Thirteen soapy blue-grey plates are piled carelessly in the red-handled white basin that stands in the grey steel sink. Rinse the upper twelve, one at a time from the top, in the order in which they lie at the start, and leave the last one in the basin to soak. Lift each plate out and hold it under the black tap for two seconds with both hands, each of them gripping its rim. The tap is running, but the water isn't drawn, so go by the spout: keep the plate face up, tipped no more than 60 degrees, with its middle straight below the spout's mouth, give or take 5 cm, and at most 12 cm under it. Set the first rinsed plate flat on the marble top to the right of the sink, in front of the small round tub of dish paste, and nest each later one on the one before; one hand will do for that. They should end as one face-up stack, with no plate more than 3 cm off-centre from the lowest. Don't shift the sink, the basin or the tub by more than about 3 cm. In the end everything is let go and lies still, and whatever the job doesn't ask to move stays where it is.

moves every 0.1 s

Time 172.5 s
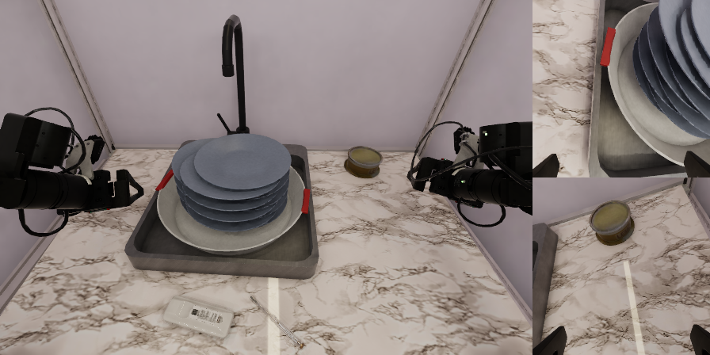C540 R594594366495559581597524489095 L427596350521572566596473498094

R494500502499499503460 L501497503499500497460
R488500504498498505460 L502494507499500494460
R476499508495495511460 L504485515498499487460
R465496513493493516468 L507475524497499481483
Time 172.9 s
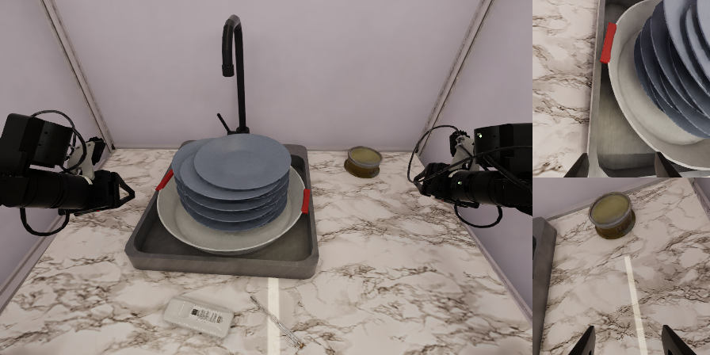C540 R592597366492563577596526488043 L427597352524573564595469500045

R445489520491490524473 L512458536497498471488
R432484525490488531488 L517449543496499464500
R422485526487486536500 L521445545495500458500
R418488524485485539500 L523444545493500455500
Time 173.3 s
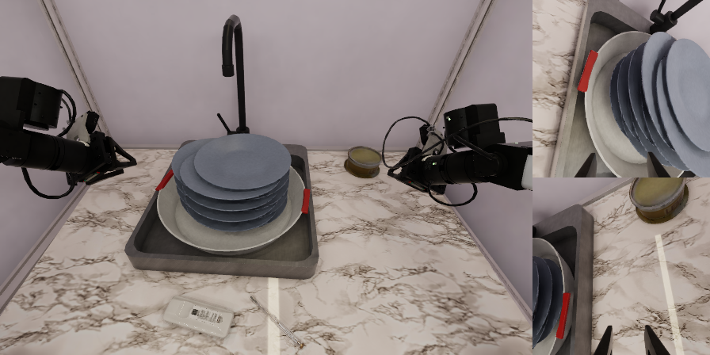C540 R575596374468566568587548494024 L428586366541566563581442508038

R416488522484485540500 L524444542493501454500
R414485521483484541500 L524442542494501454500
R415481522484485540500 L522445537496501458500
R417476523486485540500 L519447533498501463500
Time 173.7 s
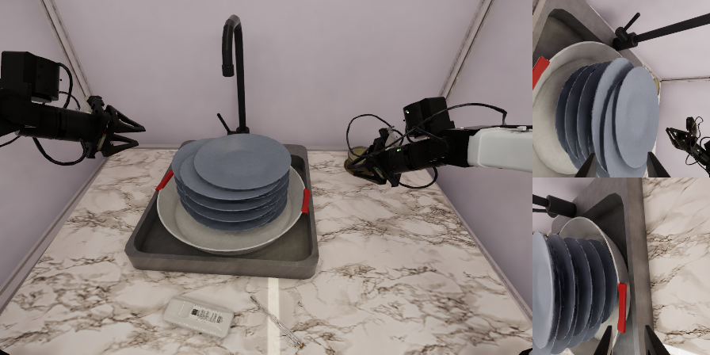C540 R552599381439562549567574491024 L433576378562551560552417517038

R427474520489487536500 L516454525499502471500
R436473517492488533500 L512458520501502476500
R450473513495490527500 L509464515502502482500
R459472511498491522500 L507469512503501486500
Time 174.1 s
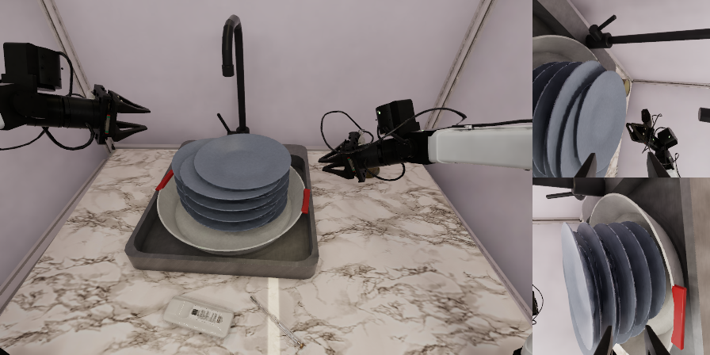C540 R536599386420548537546587485024 L436569384571540559533408522038

R468473509499493517500 L504473509504501490500
R472473508501494515500 L503477507505501493500
R479476505502495511500 L502479505505502496500
R485479504503496508500 L501482504505502497500
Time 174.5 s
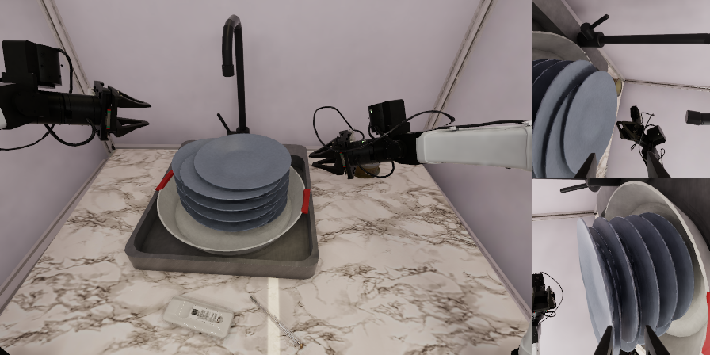C540 R531597388415541533537591483024 L436567385572536559528407522038

R489481503503496506500 L501483504505502498500
R490482503504497505500 L501485503505502498500
R491483503504497504500 L501486503505501498500
R492485503504497504500 L501490502504501499500
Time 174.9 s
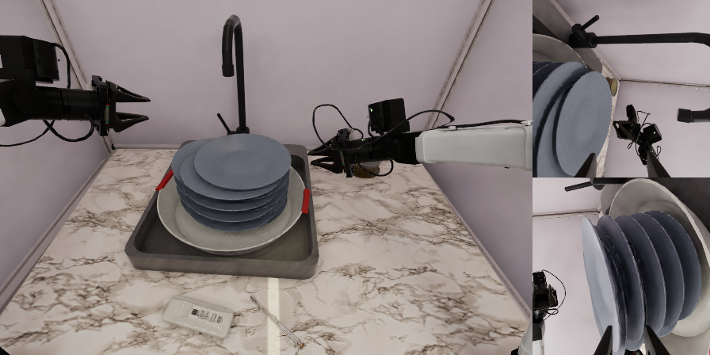C540 R530595388414539532535592483024 L436564386574533559527406519038

R492486502504497503500 L500495501
R494491501503498502500 L500497500
R497496499
hold
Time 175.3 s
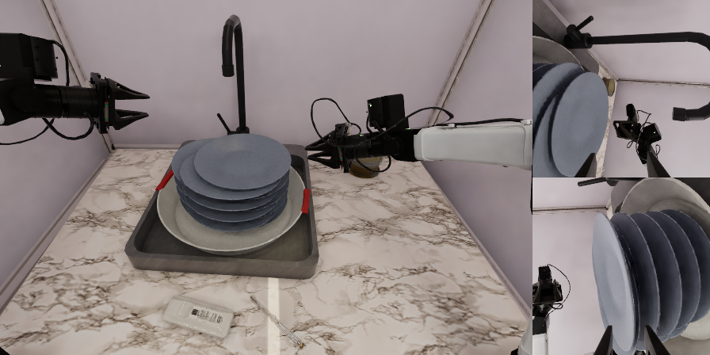C540 R528592389412535531533594487024 L437562386574532559527405517038

hold
R501502500
R501502500
R501502500
R501502500
R501502500
R501502500
R501502500
R501502500
R499502500
R497503499499500500500
R493505498499499499500
R488507497499498499500
R484509496499497499500
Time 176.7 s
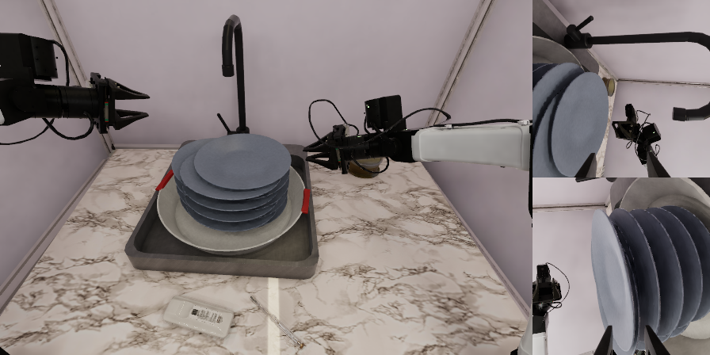C540 R526594388411536530533593487024 L437562386574532559527405517038

R482508496499496499500
R482505498499497500500
R483502499500497500500
R483501498501497500500
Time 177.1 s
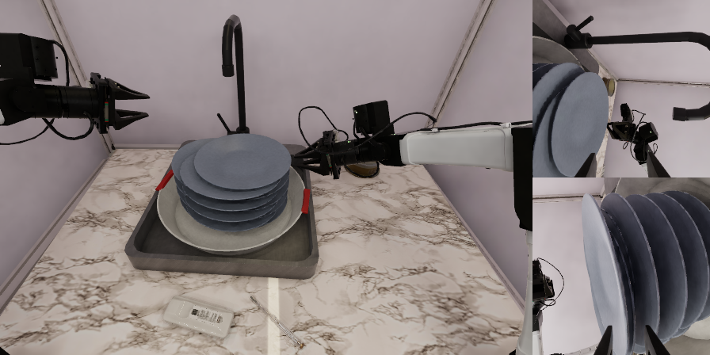C540 R521597386411537525535593486024 L437562386574532559527405517038

R482501498501496500500
R482500498501497500500
R482499499501497500500
R486498499
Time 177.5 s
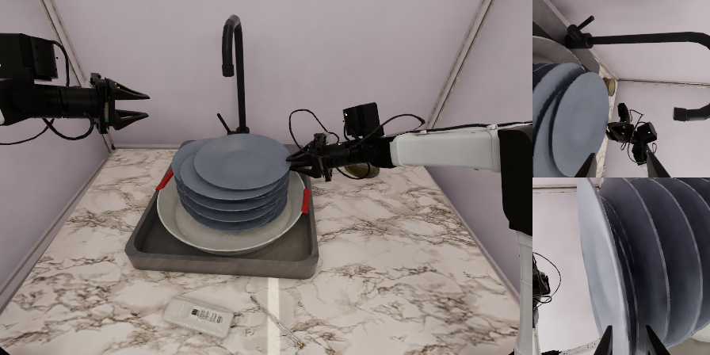C540 R516598385410537522535593488024 L436563386574532559527405518038

R490497501501498500500
R495497502
R498497503
R499498501
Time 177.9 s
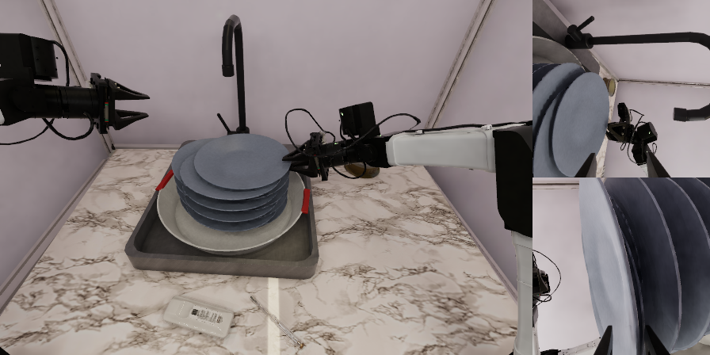C540 R514598385409537521535593489024 L436563386574532559527405518038

R499499501
hold
hold
hold
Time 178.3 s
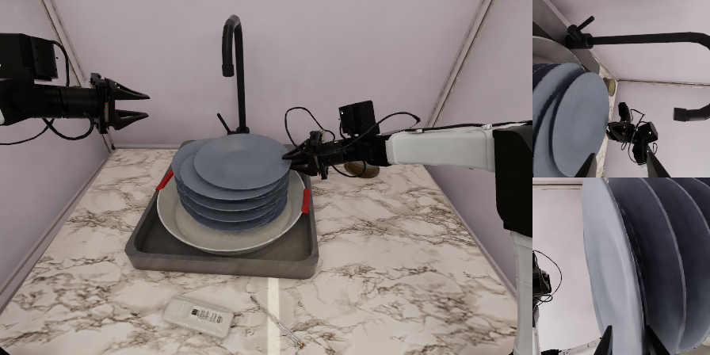C540 R514597385409537521535593489024 L436563386574532559527405518038

hold
hold
hold
hold
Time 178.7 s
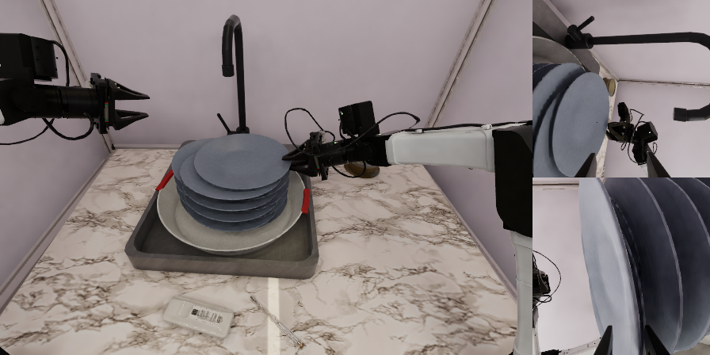C540 R514598385410537521535593488024 L436563386574532559527405518038

hold
R500500500501500500475 L501500500
R500500500501500500475
R500499500501500500487 L503499500
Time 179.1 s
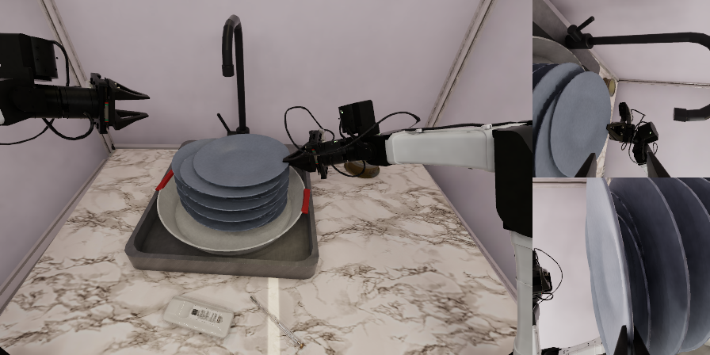C540 R513596385409536521534593490004 L436563386574532559527405518038

R501503500 L504499500499501500500
R501504500 L507498499
R501504500 L509496499499502500500
R501501499 L512495499499503500500
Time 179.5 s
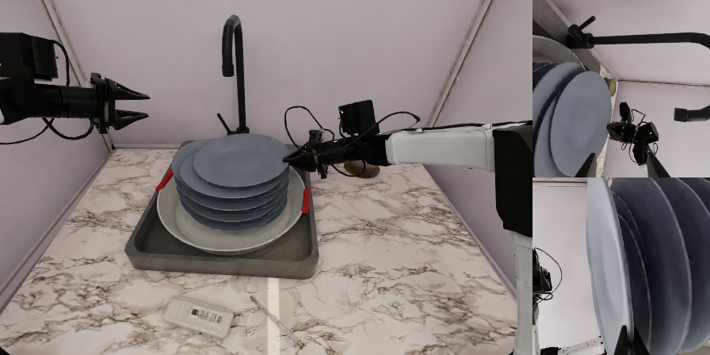C540 R513596385409536521534593491003 L437562386574533559527405518038

R501498499498501500497 L515495499499504500500
R501487499499501502497 L515497499499504500500
R500475499500501503497 L514500499498503500500
R494459500501506505497 L512502500498503500500
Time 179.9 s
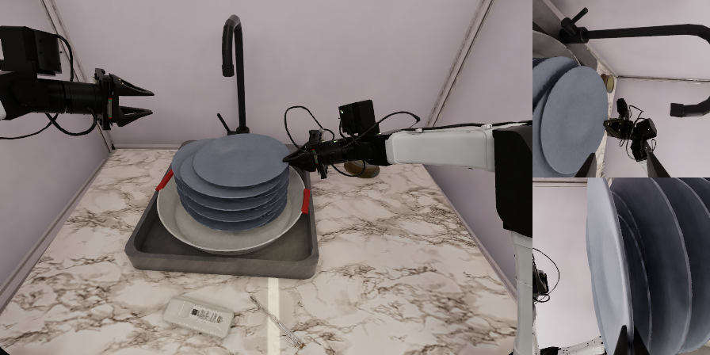C540 R513596385409536521534593490003 L440561385575533557528405517038

R489443502503511508497 L511501500498503500500
R480432504504518509497 L509500501
R474424507507524510498 L509501501
R477420509510523511498 L508501500
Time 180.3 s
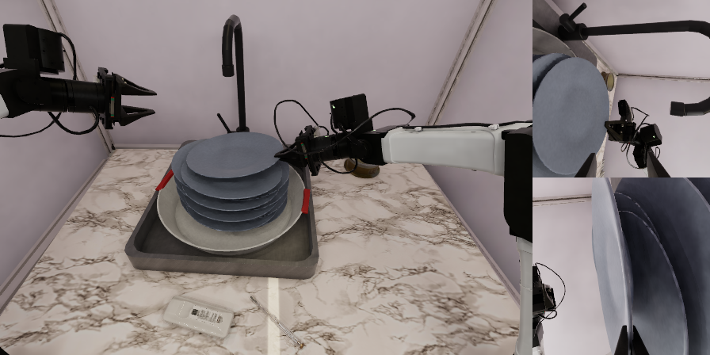C540 R507592384413538531534592481003 L441560385576533556528406518038

R484415512512520512498 L508501500
R494414514514515512498 L507501501
R501412514515511512498 L506501501
R503413511516506513498 L505501501
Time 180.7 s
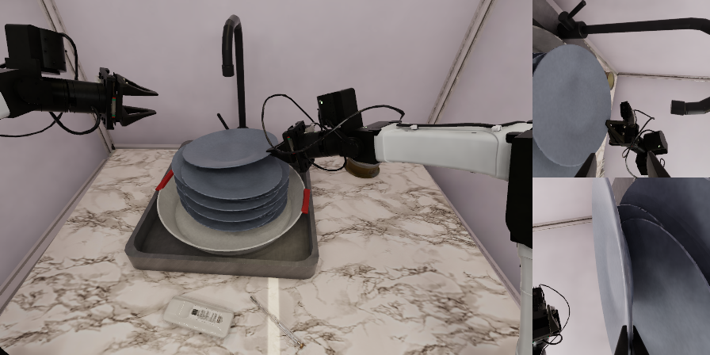C540 R504589385419542541534590473003 L442560385576533556528406518038

R502414507517503513498 L505501501
R500415504518501514498 L504501501
R500416504519500514498 L503501501
R499417503519499515498
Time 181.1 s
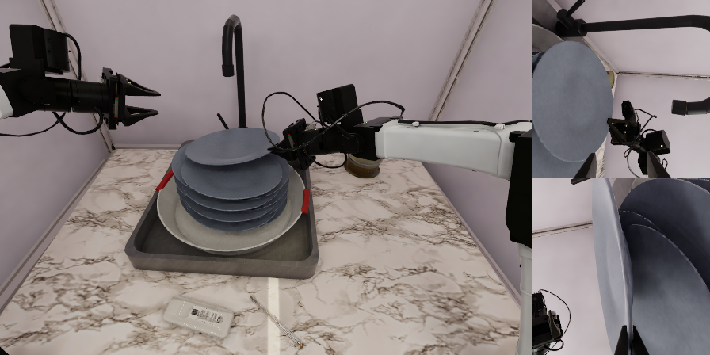C540 R504589386421544543534590471003 L443561385577533555528406518038

R499417503519499515498
R499417503519499515498
R499417503519499515498
R499419503519499514498
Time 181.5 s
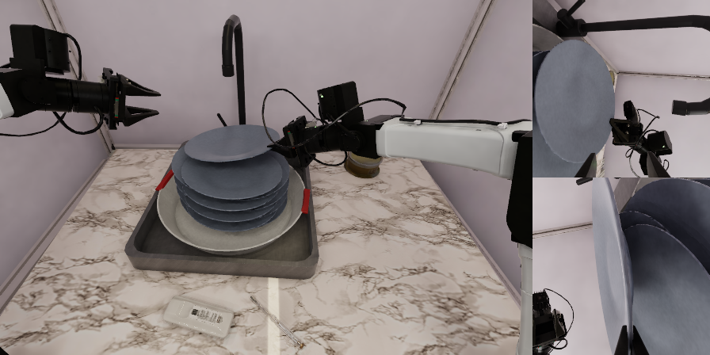C540 R504585386420542544532591473003 L443561386577534555528406518038

R499426502518499513498
R498440501516498511498
R497461501512498509498
R496483504508499506498
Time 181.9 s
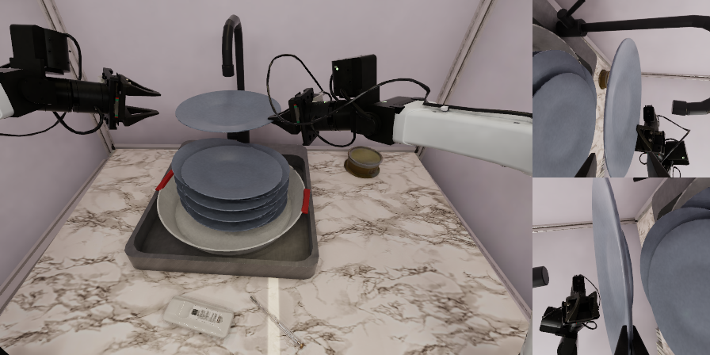C540 R504567385416528547523596485003 L443561386577534555528406518038

R496501506504500503498
R498509506
R499512505
R499515505
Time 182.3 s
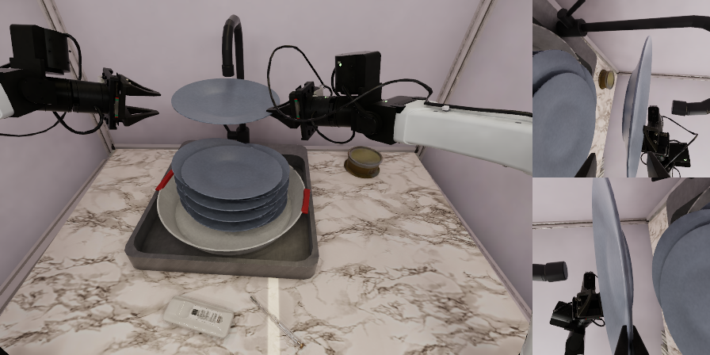C540 R503563386415522548520598490003 L443561386577533555528406518038

R499518504497501498498
R500519503496501497498
R500519503496501497498
R500517503497501497498
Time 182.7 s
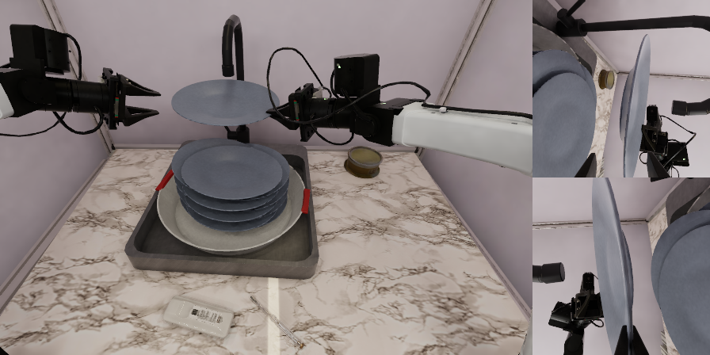C540 R503565386415523547520597489003 L443561386577533555528406518038

R500513502497501498498
R501507502
hold
R502498500
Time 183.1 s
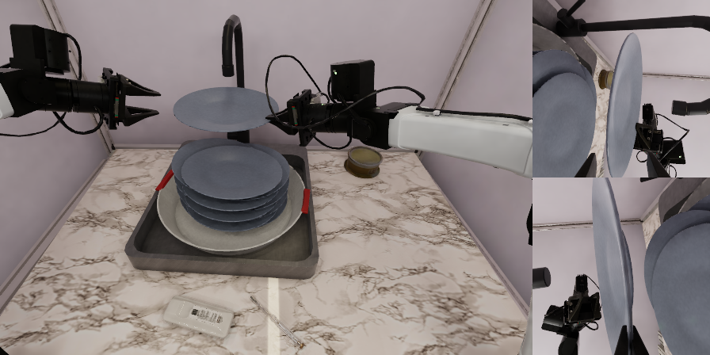C540 R503568387415525547521597487003 L443561386577533555528406518038

R501498500
R501498500
R501498499
R501498499
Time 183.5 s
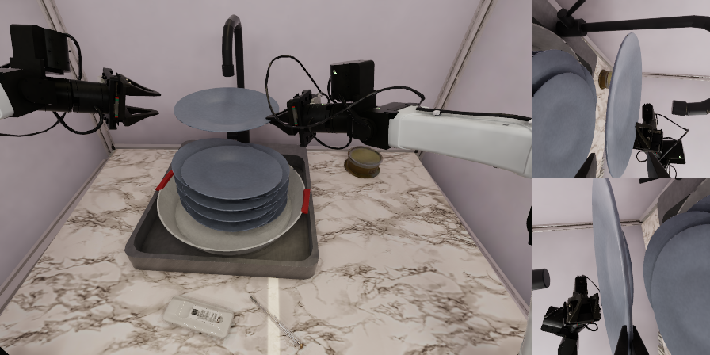C540 R503568387416525548522597487003 L443561386577533555528406518038

R501497499
R500496499
R500496499
R500495499
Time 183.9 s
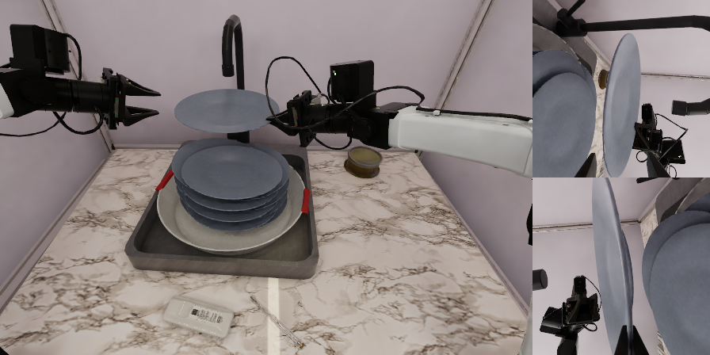C540 R503569387416526547522597486003 L443561386577534555528406518038

R500495500
R500495500
R500495500 L502501500
R500495499 L504502500500501500500
R500495500 L510506500499503500500
R500496500 L515509500498504500500
R500496500 L521514501497505500500
R500496500 L524517501496506500500
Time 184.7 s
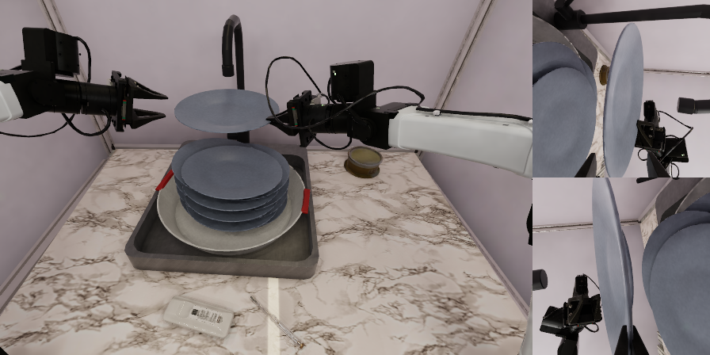C540 R503569387416526547522597486003 L448563385578535551529406519038

R500496500 L523516501496506500500
R500496500 L520514502497505500500
R500496500 L515509501498504500500
R500496500 L511507501499503500500
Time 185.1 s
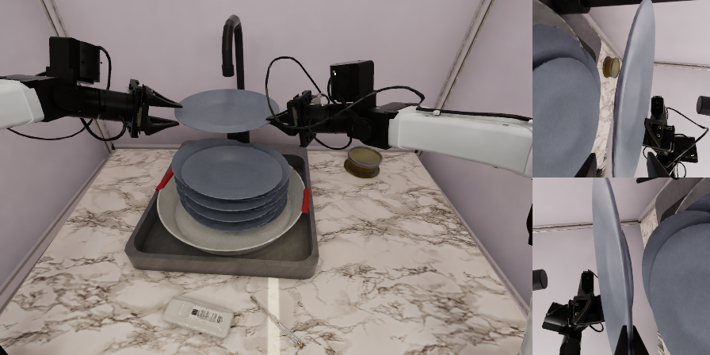C540 R503569387416526547522597486003 L454567385581537546531407521038

R500496500 L507503501
R500496500 L504502501
R500496500 L502502501
R500496500 L501502501
R500496500 L501502500
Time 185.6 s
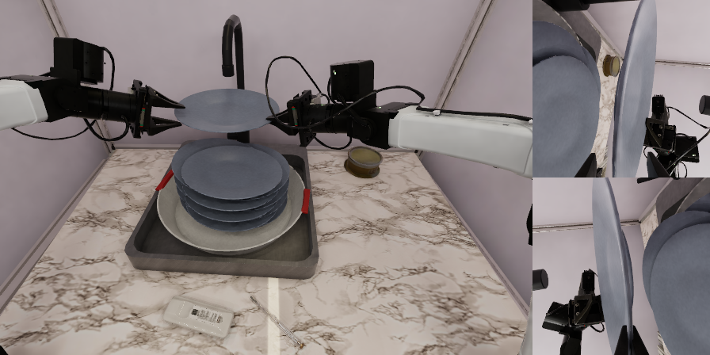C540 R503569387416526548522597486003 L455568386581537546531407521038

R500497500 L501502500
R500498500
hold
hold
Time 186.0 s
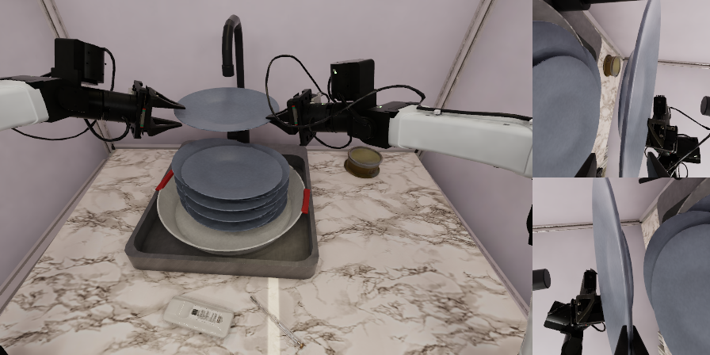C540 R503568387416526548522597487003 L455568386581537545531407521038

L501500500501501498462
L501500500501501497462
L501500500502501495478
L501503498502501494500
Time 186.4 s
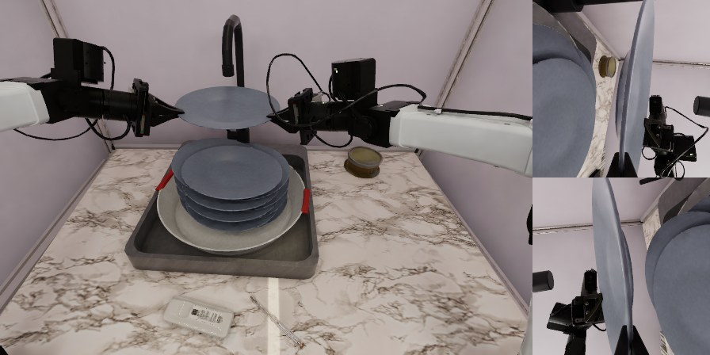C540 R504568387416525548521597485003 L455567387582534546528406519003

R499502498 L500505497502501495500
R499501498 L499503496501500496500
R499498499 L498499496
R499498499 L497498495
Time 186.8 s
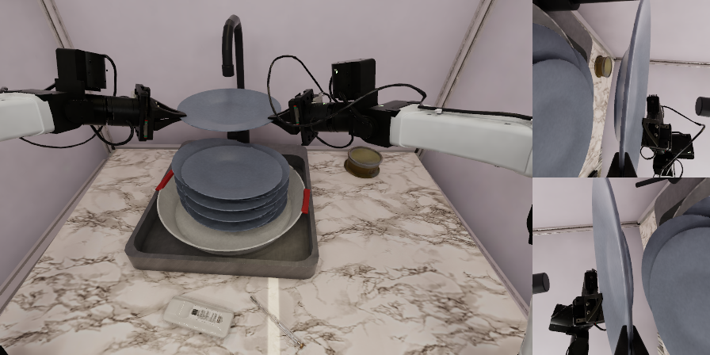C540 R504569388417527548522596486003 L456569387583530546525405517003

R498498498 L497497495
R498498498 L497497495
R498498498 L497497495
R498498499 L497497495
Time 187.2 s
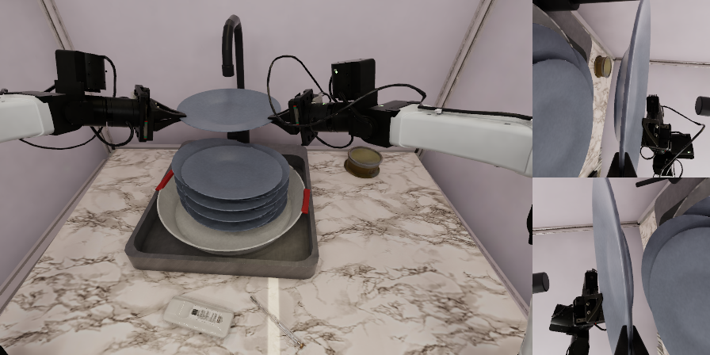C540 R504569387417527548523596486003 L455569387583530547524405517003

R499498499 L498497496
L499497497
L500498498
L500500498
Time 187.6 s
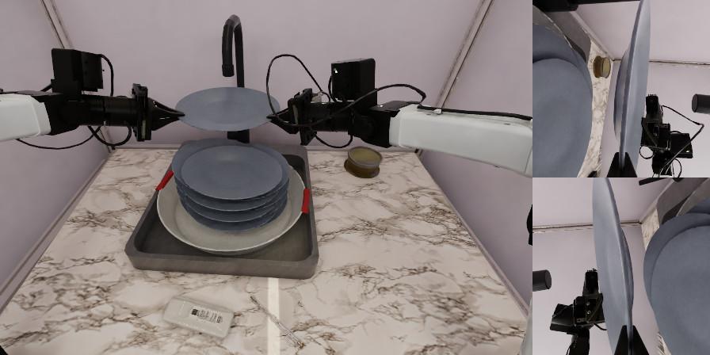C540 R503568387416526548522597487003 L455568386583529547524404516003

hold
hold
hold
hold
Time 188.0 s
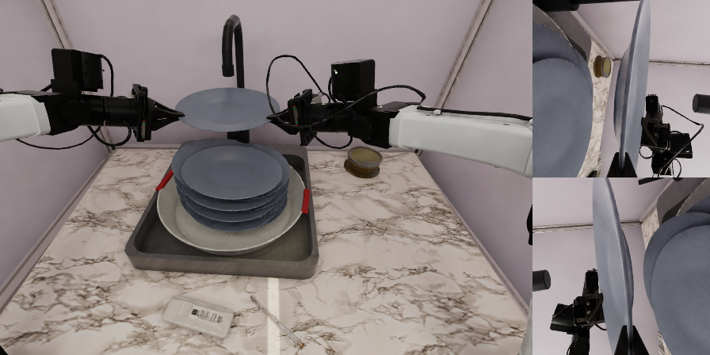C540 R503568387416526548522597487003 L455568386583529547524404517003

hold
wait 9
L500500500500501500522
L500500500500501500522
L496498500500500501519
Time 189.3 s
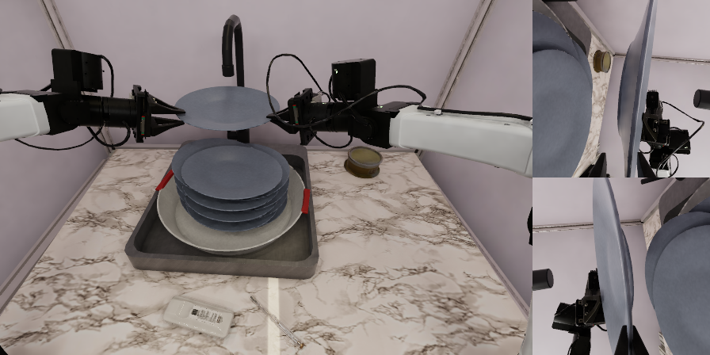C540 R503567387416524548521597487003 L456568384585529544523405519023

R501502500 L492496503502497502500
R507505498 L479489503504494504500
R513506496498502498498 L468482502505491505500
R527507490498504498498 L464486489505484507500
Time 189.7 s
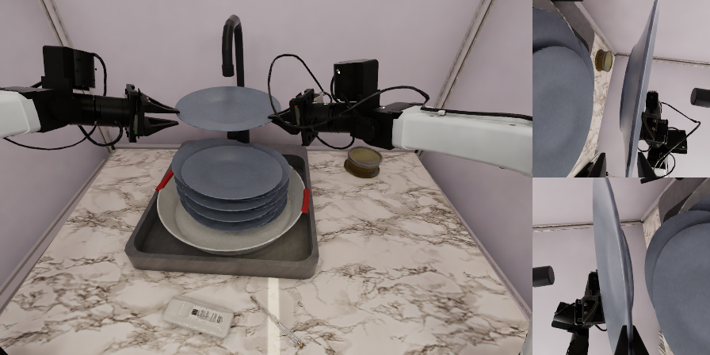C540 R505568385416525548521597487003 L451566383584531546523405522024

R541506487499506499498 L467492476505478509500
R561506482499509499498 L489510464502475509500
R573504480500511499498 L507524463499473508500
R581504478501513499498 L521533468498472506500
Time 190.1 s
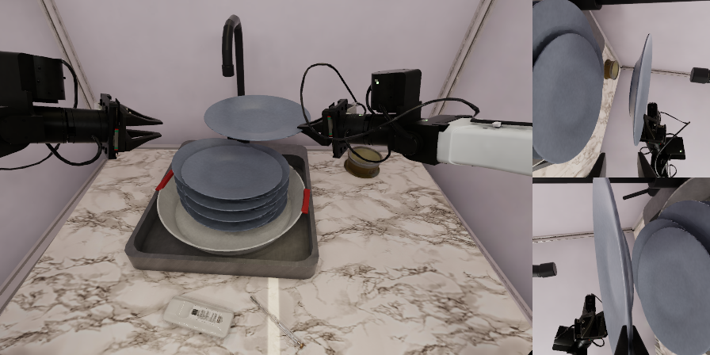C540 R524569378421527555521596483003 L450568366574536557525407526024

R581505477501513499498 L522538475498469505500
R580508476501512499498 L515536481499467504500
R579513475499511498498 L511531484501465503500
R578517474498510498498 L502527495504469502500
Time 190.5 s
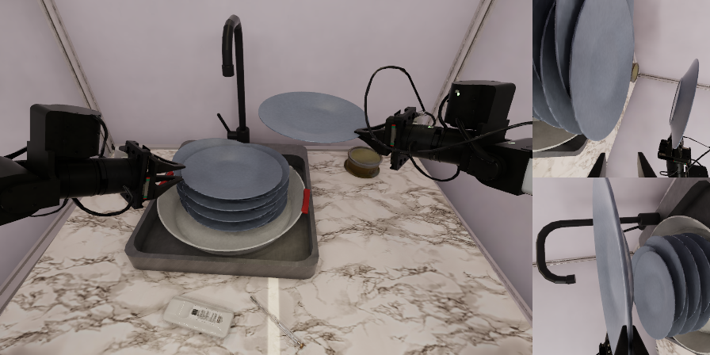C540 R552567370432523569516597484003 L462582350562545564525411538024

R576521472496508497498 L495527505505473501500
R574527471494507497498 L488522515506478501500
R573535470491506497498 L487516519507482500500
R569550470489505497498 L492507518508487500500
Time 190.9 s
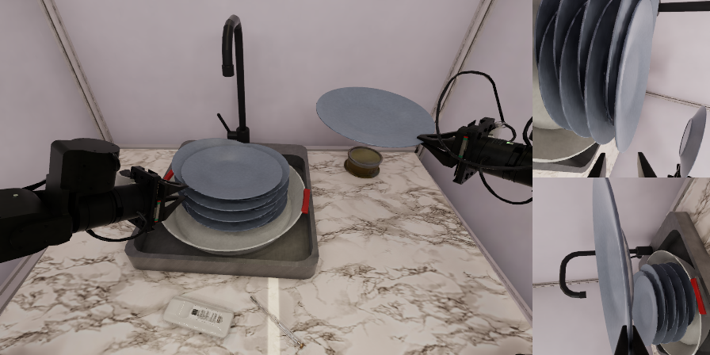C540 R580565362445519581515598487003 L460591349552546572521412542024

R565563471486504498498 L496504516507491500500
R551582476485501499498 L497501515506492501500
R538594480484499500498 L497500514506493502500
R518605487485496501498 L496500513505493502500
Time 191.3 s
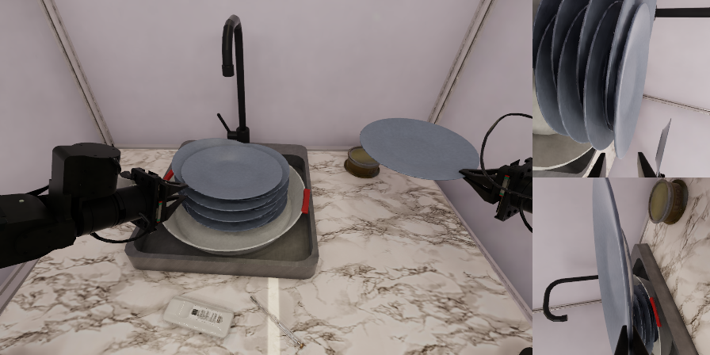C540 R602584355458527587516596477003 L460591350551544574518410540024

R504606494488493501498 L496501512505494503500
R497599500491493501498 L496503511504494503500
R496590502494493501498 L496503511504494503500
R495570502498494500498 L497503510504494503500
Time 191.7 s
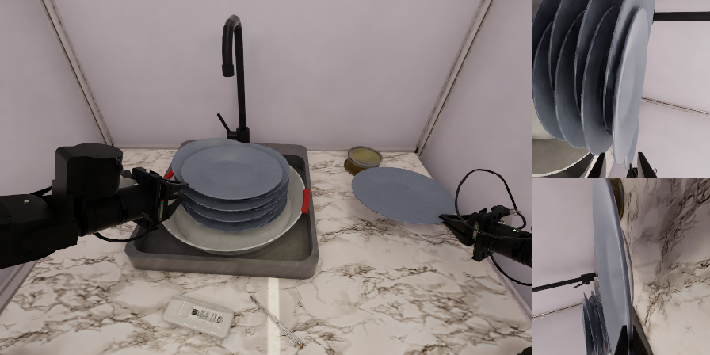C540 R603614354457538582516593466003 L460592351549543576518410540024

R496554503501495499498 L497501507503496502500
R495539501502495499498 L497498504503497502500
R496531500502495500498 L497497502
R495526498500496501498 L498499501
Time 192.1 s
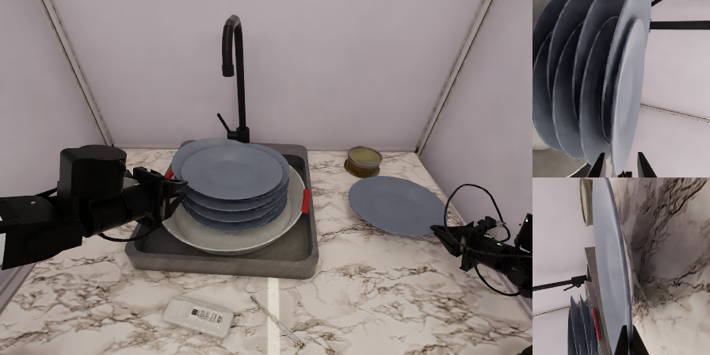C540 R604623356458535584518594470003 L459592353545542579518409538024

R493524495497495502498
R491522492495495503498
R491522491493495504498
R490523490492495505498
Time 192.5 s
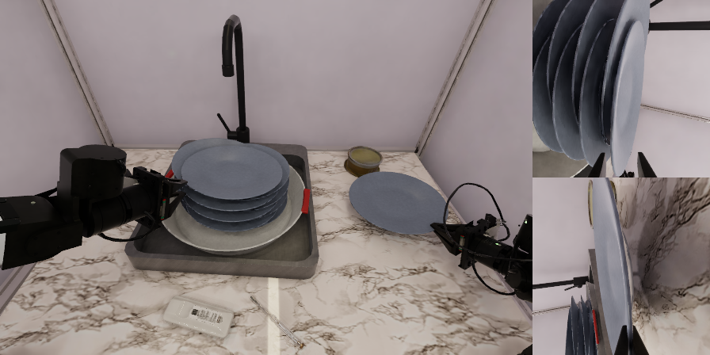C540 R604622357459532585521595475003 L459592353545542579519409537024

R490526489491495505498
R490526488490495505498
R489526488490495506498
R490524488490496506498
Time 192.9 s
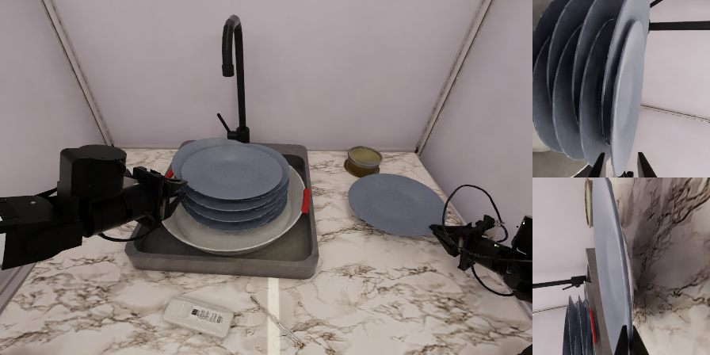C540 R604625357458533584521594473003 L459592353545542579519409537024

R490520489491496506498
R492513491494497504498
R495506495497498503498
R497502498
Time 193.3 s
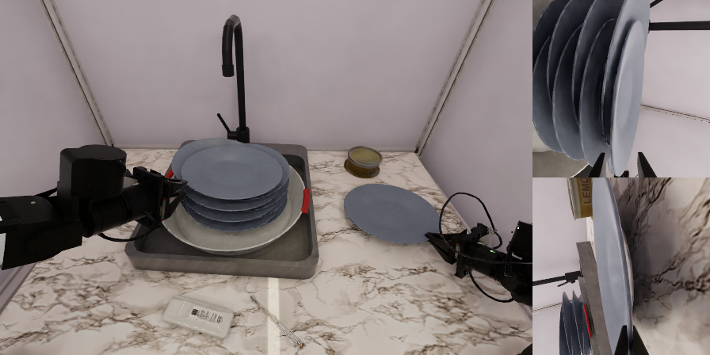C540 R602629354454537581518593468003 L459592353545542579519409537024

hold
hold
hold
hold
R500499500500500500522 L501501500
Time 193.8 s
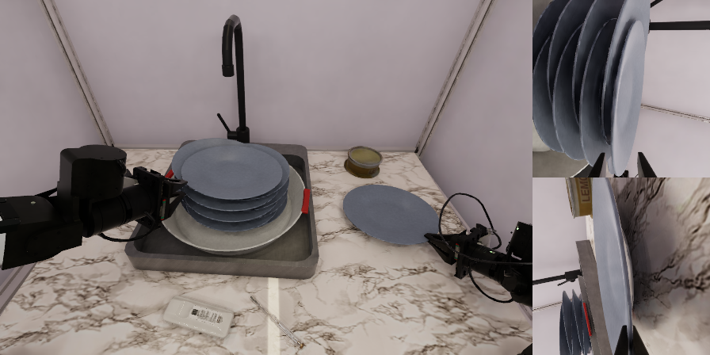C540 R602629354454536581518593468004 L459592353545542579519409538024

R501499500500500500522 L503502501
R501499500497501499518 L507504504498501501500
R503502501493502497500 L512507506497501502500
R503502501486503493500 L517509509497502502500
